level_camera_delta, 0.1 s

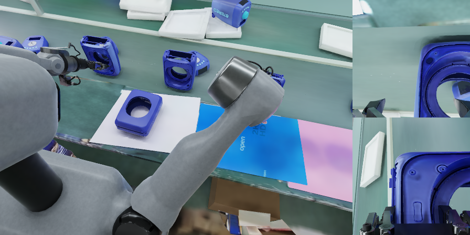R 422 649 622, 74 45 50, -18 85 -50, 49. L -381 713 778, 33 64 69, -93 9 35, 87. Camera 860, 1 84 54, 100 -1 0

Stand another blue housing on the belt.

R456486540517496493458 L500500500500500500501
